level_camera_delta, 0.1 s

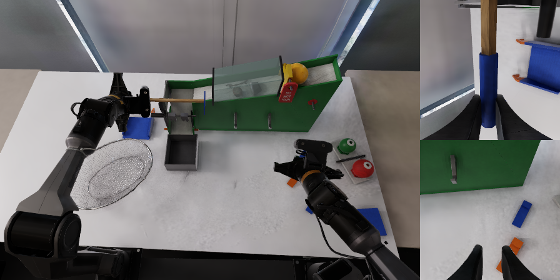R 241 661 272, 11 72 68, 99 -1 -14, 18. L -265 619 461, -2 72 70, -4 70 -72, 14. Camera 875, -2 89 46, 100 2 0

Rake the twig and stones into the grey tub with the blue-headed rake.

R500500500500500500501 L500507540502502500486
